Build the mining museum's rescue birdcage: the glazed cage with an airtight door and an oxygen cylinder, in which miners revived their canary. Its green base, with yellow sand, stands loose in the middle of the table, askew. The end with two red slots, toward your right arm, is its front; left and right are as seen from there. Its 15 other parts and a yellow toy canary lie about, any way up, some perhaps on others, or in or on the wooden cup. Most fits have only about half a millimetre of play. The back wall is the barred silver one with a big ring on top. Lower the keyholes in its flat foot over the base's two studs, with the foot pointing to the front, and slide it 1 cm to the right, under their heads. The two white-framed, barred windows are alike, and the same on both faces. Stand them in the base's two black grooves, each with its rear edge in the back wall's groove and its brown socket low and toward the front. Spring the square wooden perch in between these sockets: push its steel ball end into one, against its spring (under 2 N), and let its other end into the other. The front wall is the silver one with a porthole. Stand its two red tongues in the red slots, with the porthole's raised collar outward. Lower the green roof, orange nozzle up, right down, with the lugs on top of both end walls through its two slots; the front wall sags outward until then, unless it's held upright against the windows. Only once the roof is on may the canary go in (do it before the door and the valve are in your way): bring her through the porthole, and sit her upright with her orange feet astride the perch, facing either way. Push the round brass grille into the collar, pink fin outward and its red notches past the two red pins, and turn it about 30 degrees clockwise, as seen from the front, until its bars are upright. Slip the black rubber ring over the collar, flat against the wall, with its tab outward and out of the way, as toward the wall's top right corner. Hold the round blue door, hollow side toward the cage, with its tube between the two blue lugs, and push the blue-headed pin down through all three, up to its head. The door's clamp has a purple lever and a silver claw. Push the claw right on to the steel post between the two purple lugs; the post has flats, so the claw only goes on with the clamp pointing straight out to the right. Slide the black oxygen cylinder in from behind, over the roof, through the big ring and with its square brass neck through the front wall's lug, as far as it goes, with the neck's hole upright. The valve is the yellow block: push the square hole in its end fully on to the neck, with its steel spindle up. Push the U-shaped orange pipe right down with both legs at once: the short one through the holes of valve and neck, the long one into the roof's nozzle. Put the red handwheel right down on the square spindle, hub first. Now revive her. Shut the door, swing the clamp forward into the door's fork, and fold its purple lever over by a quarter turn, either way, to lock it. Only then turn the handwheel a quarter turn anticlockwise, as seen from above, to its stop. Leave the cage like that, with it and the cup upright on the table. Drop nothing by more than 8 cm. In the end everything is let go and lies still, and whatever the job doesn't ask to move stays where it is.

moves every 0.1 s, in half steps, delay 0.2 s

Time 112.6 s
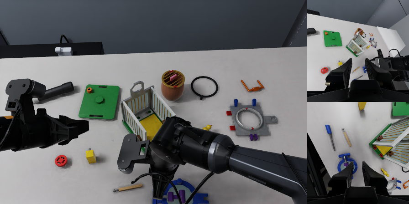C554 R504656310492599515518487597025 L461622321558564551582453466037

R462530479485464489500
R468524479487472491500
R476518480489478493500
R481514480489482493500
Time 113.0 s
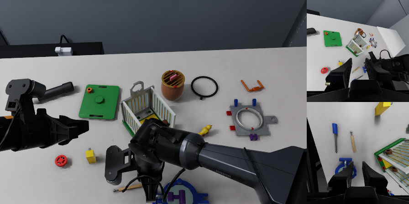C554 R497662310495600508496491600025 L461622321558564551582453466037

R485510481490486495500
R487506481490488495500
R488506479490488497500
R489506481490490497500
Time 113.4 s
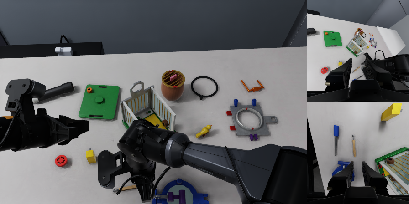C554 R493665310497600506487494599025 L461622321558564551582453466037

R489506481490490497500
R492502479492492497500
R496498478492494497500
R500496478492496497500
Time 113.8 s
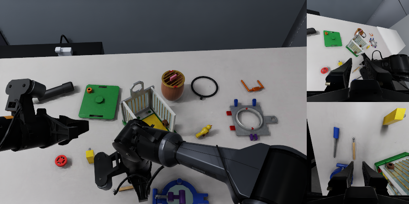C554 R491667311498600504482495598025 L461622321558564551582453466037

R502496478492496497500
R504496480492496497500
R504494480492498497500
R503494484494498498500
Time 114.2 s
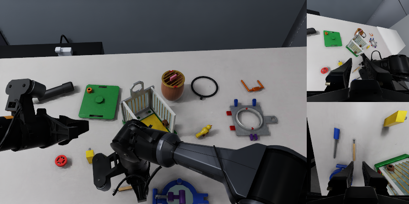C554 R490667310498600504481496598025 L461622321558564551582453466037

R501496490
R500496494
R498496498
hold
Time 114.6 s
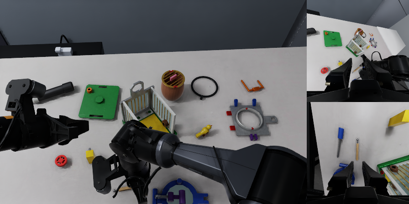C554 R491667308499600501480499598025 L461622321558564551582453466037

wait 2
R500508500
R502520500
R502532500
R502540500
R500542500
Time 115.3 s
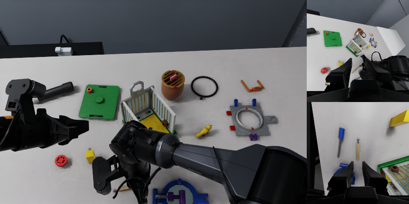C554 R491668308500600500480499598025 L461622321558564551582453466037

R502538500
R502534500
R502532500
R502532500
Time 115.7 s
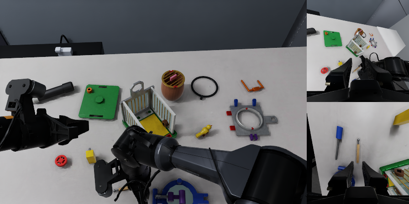C554 R491672308499600501480499598025 L461622321558564551582453466037

R502532498
R502530498
R502528498
R502522500
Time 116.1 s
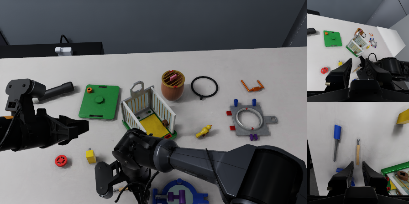C554 R491675308499600501480499598025 L461622321558564551582453466037

R502518500
R502516498
R502514498
R502514498
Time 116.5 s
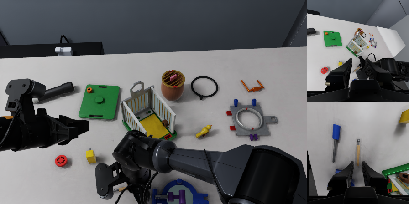C554 R491676308499600501480499598025 L461622321558564551582453466037

R502512500
R502508500
R502504500
hold
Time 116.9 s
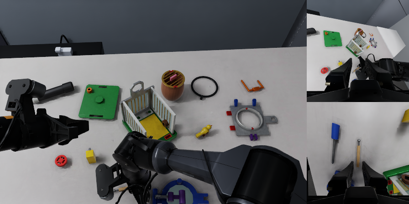C554 R491677308499600501480499598025 L461622321558564551582453466037

hold
hold
R500500500500500500475
R500500500500500500475
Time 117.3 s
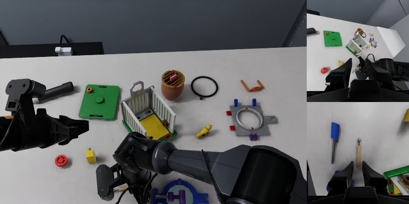C554 R491678307500600501480499598025 L461622321558564551582453466037

R500500500500500500489
R500500500500500500494
R500500500500500500494
R500500500500500500494
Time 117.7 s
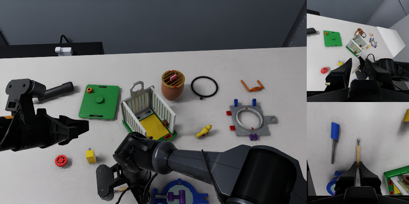C554 R491678307500600501480499598007 L461622321558564551582453466037

R500490500
R502480500
R512460503498508500494
R522440506500514502494
R543432509500528502494
R563436511500542502494
R577450510498550500494
R581456510498552500494
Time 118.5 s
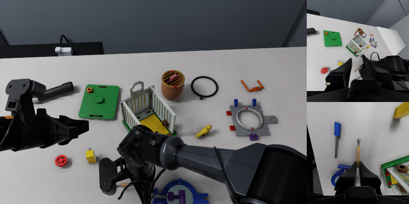C554 R493672308499600501484499599007 L461622321558564551582453466037

R581464510498552500494
R579468510500552500494
R579474510500550500494
R577480512500550500494
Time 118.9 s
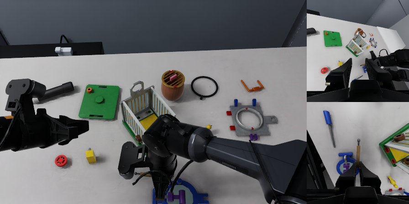C554 R508665310499600500514500599007 L461622321558564551582453466037

R577486514500550500494
R577492514500552500494
R577498514502552502494
R575504516504552502494
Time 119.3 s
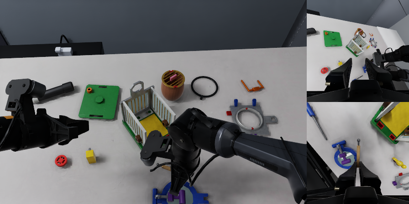C554 R521663311501600499540501591007 L461622321558564551582453466037

R575510516504550502494
R573514516504550502494
R573520516504550502494
R567522515504546502494
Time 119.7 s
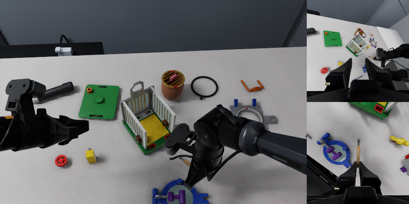C554 R534665312501600498564501577007 L461622321558564551582453466037

R549516514504536502494
R531518513504524502494
R521522510504518502494
R517526507502514500494
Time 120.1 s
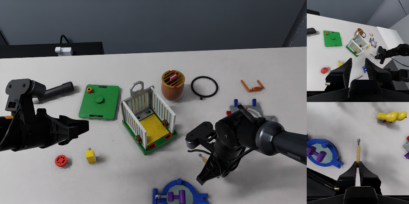C554 R544670313501600499579500561007 L461622321558564551582453466037

R514524505502512500494
R510522503500510500494
R506520504500506500494
R504520504
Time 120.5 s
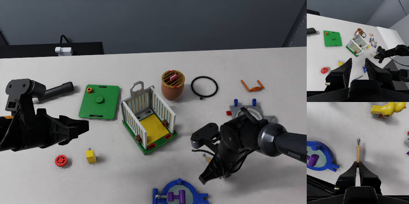C554 R546673314500600500583500556007 L461622321558564551582453466037

R502520502
R502518500
R502516500
R502510500
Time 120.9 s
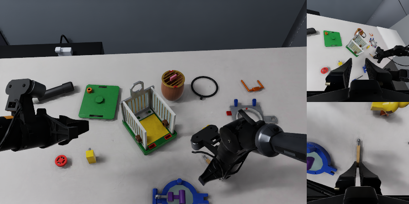C554 R546677314500600500583500555007 L461622321558564551582453466037

R502506500
hold
hold
hold
